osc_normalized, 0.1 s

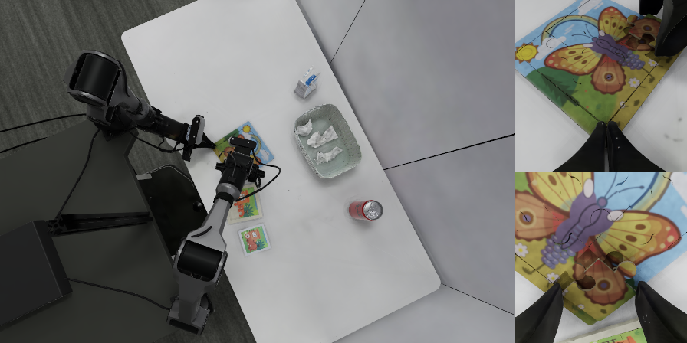R 279 3 23, 2 5 -100, 83 -56 -2, 56. L 226 119 16, 55 -46 -69, -64 -77 0, 0. Camera 275 -124 1032, 5 10 -99, 91 -40 1

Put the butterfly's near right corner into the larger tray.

[0.000, 0.000, 0.000, 0.000, 0.000, 0.000, -0.08, 0.000, 0.000, 0.000, 0.000, 0.000, 0.000, 1.00]
